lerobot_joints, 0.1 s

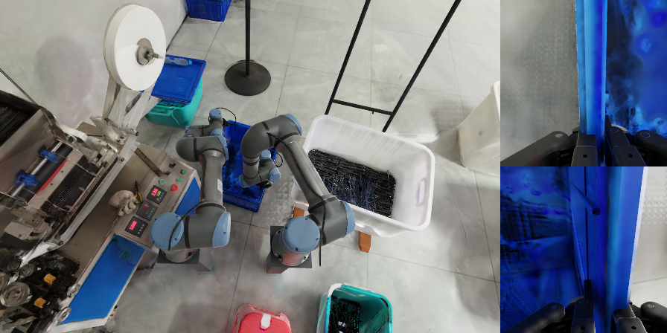R joints -66 -179 -91 -16 95 42, 452 -135 208, -29 -3 -96, -30 -94 13, 12. L joints -84 -197 -25 -53 90 23, 777 170 211, -10 -2 -99, -30 -95 5, 5. Camera -197 -46 1778, 46 0 -89, 3 -100 2
{"right_j1.pos": -65.7, "right_j2.pos": -179.0, "right_j3.pos": -90.9, "right_j4.pos": -16.4, "right_j5.pos": 95.2, "right_j6.pos": 41.7, "right_grip.pos": 14, "left_j1.pos": -83.7, "left_j2.pos": -197.0, "left_j3.pos": -25.4, "left_j4.pos": -53.4, "left_j5.pos": 90.1, "left_j6.pos": 23.1, "left_grip.pos": 6}

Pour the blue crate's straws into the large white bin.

{"right_j1.pos": -65.6, "right_j2.pos": -179.4, "right_j3.pos": -90.4, "right_j4.pos": -16.2, "right_j5.pos": 95.3, "right_j6.pos": 41.8, "right_grip.pos": 0, "left_j1.pos": -83.7, "left_j2.pos": -197.9, "left_j3.pos": -24.5, "left_j4.pos": -54.0, "left_j5.pos": 90.0, "left_j6.pos": 23.2, "left_grip.pos": 0}
